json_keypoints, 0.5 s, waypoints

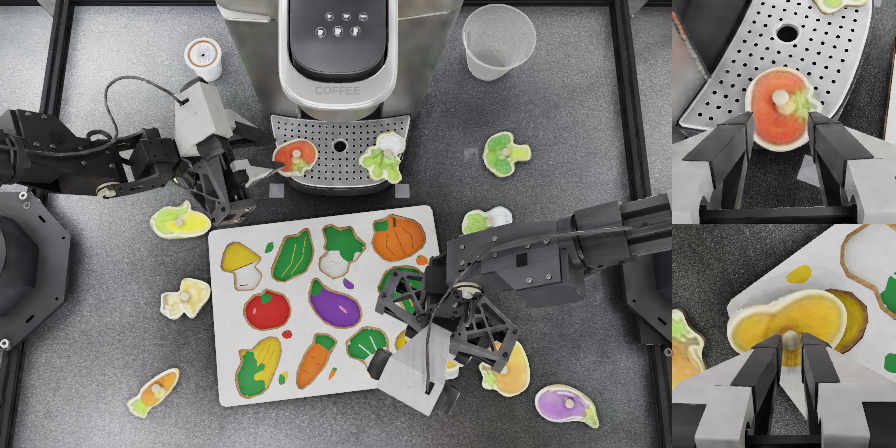R -97 -110 40, -28 1 -96, 46 88 -12, 10. L 140 90 76, 30 -76 -58, -93 -37 0, 29. Camera -138 -1 792, 25 1 -97, 0 -100 -1
{"right": {"points": [-63.2, -111.8, 155.3, -103.6, -123.0, 41.9, -90.0, -96.9, 38.4]}, "left": {"points": [103.6, 181.1, 145.3, 116.6, 81.0, 75.9, 162.5, 99.1, 76.0]}}

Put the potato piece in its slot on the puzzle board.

{"right": {"points": [-57.3, -107.1, 143.4, -95.5, -112.9, 29.4, -86.1, -95.4, 27.1]}, "left": {"points": [115.5, 156.8, 126.9, 127.0, 57.5, 56.2, 172.7, 75.0, 55.9]}}
